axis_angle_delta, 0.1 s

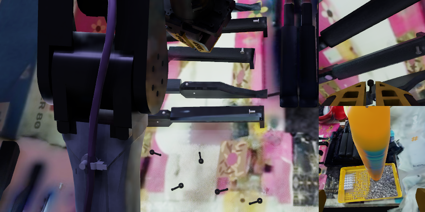R 191 -218 311, 83 0 -56, 0 -100 -1, 93. L 443 132 63, 8 4 -100, -42 -91 -7, 5. Camera -109 2 714, 55 22 -81, 12 -98 -18

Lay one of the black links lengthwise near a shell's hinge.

right position: 0.0 0.0 0.0
left position: 3.8 2.7 1.0; rotation: 0.15 -0.13 -0.98 14.7; gripper: 0.2
